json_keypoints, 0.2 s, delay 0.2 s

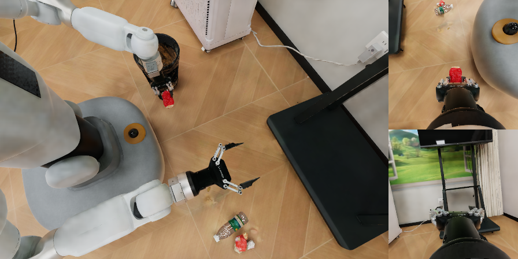R 502 -328 509, 100 -9 1, -9 -99 -11, 101. L 391 118 224, 5 -28 -96, -98 16 -10, 43. Camera 309 -348 1049, 15 30 -94, 90 -44 0
{"right": {"points": [382.2, -317.5, 507.2, 507.1, -268.4, 515.6, 496.2, -388.6, 501.9]}, "left": {"points": [384.5, 151.4, 338.7, 359.9, 122.8, 220.4, 422.3, 112.6, 226.9]}}

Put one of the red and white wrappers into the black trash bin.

{"left": {"points": [400.0, 204.7, 439.5, 402.4, 179.8, 321.7, 420.8, 172.8, 325.2]}}
